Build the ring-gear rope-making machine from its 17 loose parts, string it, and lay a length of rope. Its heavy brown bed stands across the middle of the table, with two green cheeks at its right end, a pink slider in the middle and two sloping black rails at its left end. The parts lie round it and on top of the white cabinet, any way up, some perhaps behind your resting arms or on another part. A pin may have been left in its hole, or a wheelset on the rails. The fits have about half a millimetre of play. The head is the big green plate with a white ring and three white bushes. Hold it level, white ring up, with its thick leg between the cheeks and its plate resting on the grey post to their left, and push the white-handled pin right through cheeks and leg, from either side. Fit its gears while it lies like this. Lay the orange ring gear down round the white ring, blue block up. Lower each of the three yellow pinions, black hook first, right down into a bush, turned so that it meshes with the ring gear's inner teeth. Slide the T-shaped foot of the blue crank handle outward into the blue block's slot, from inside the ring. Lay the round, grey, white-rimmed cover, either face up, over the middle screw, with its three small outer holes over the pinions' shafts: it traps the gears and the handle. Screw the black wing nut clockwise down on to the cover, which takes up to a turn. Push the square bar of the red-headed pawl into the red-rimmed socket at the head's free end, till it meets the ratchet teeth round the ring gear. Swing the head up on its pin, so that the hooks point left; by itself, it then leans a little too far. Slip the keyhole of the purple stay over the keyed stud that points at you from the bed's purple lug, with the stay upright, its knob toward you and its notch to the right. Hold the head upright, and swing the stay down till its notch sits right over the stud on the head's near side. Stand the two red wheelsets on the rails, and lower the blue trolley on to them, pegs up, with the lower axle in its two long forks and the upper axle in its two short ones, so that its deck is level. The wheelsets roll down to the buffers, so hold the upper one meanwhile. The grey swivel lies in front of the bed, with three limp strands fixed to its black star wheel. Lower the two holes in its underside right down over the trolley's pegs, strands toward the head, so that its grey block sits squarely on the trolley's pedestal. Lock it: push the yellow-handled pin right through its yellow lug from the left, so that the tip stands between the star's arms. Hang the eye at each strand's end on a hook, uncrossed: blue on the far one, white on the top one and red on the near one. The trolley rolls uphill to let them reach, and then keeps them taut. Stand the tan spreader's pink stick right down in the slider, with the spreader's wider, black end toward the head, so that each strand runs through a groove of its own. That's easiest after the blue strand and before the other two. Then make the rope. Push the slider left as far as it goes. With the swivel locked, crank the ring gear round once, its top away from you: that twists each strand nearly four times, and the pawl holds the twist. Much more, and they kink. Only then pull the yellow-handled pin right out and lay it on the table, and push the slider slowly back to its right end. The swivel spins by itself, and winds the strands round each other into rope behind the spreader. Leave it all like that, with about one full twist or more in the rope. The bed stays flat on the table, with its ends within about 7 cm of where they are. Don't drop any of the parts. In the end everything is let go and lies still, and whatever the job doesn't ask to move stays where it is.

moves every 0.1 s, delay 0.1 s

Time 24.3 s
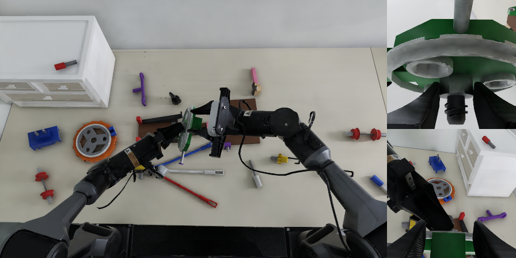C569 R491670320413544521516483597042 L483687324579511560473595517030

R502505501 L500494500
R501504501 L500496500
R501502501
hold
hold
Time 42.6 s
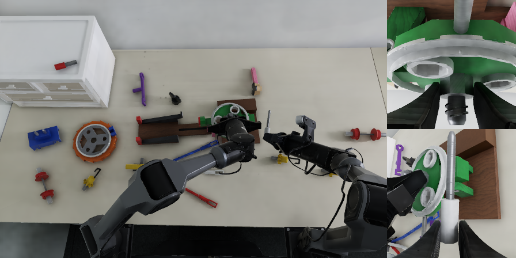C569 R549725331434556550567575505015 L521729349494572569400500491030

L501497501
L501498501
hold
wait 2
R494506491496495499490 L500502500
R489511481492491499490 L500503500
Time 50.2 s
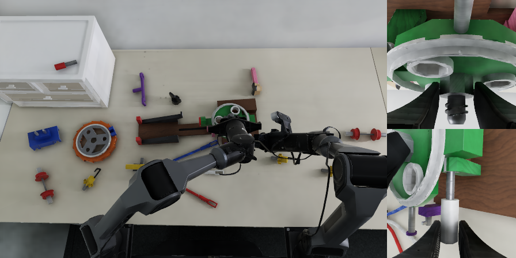C569 R537737330428565523568573505015 L521729350495571570400501492036

L499505499
L498507498
L499507499
L499507499
L499506499
L499504499
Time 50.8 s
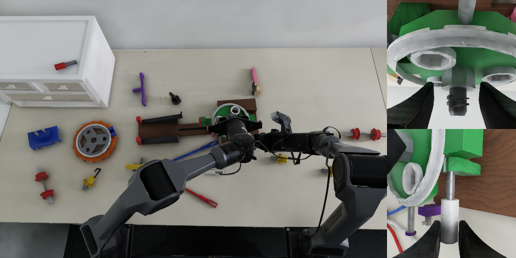C569 R537738330428565522568573505015 L521729350495571570400502492041

L499502499
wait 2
L497489494
L494478489499501500500
L482472495499495497500
L471471501499490494500
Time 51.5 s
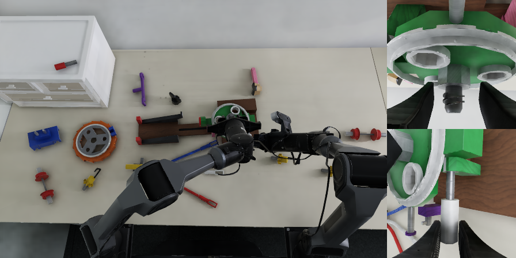C569 R537738330428565522568573505015 L520726349495571570400501492041

L462481510499484491500
L456491516499480489500
L466497513499483491500
R500499502 L468499511500483490500
R500499504 L466498511500482489500
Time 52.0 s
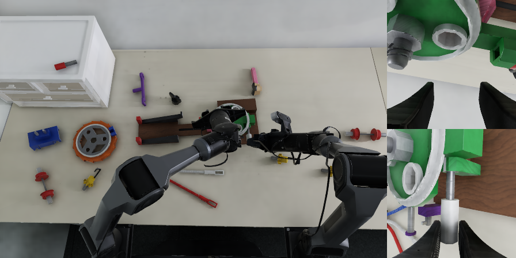C569 R537738330428565522568573505015 L506721353489573568404510473041

R500500504 L475497508500486490500
R499500505 L471497510501485490500
R499500507 L467497510501483488500
R499500507 L474497507501486490500
R499500508 L471497507502485490500
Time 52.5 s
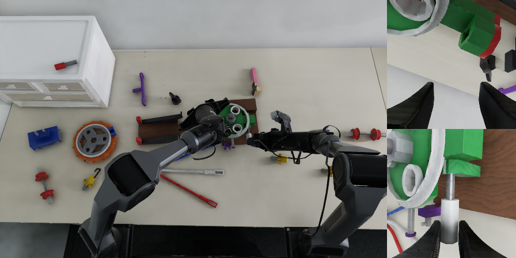C569 R537737331428566522568573505015 L494722357483574565414521454041

R500500508 L466498507502483489500
R499500507 L475498505501486491500
R500500506 L471497506502485490500
R500500505 L466497505502483489500
R500500504 L474497503502486490500
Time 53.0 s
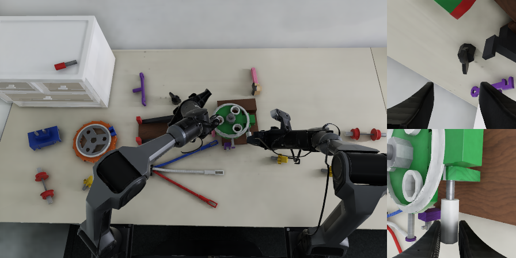C569 R537737332428566522568573505015 L482722360478575562428531438041

R500500504 L471498503502484490500
R500500504 L467498502503482489500
R500500503 L461499500503479487500
R500500502 L457499500503477486500
L457499499504477487500
